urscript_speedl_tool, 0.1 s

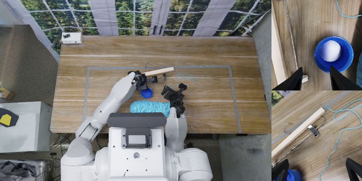R 241 1243 397, -2 63 77, 85 41 -32, 89. L 72 1273 435, 31 95 6, 8 4 -100, 43. Camera 1371, 1 95 30, 100 -1 0

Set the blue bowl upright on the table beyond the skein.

speedl(in_tool([0.000, 0.000, 0.000, 0.00, 0.00, 0.00]), a=5) # right
rq_move(3) # right
speedl(in_tool([0.017, -0.012, -0.005, 0.01, 0.04, -0.01]), a=5) # left
rq_move(132) # left
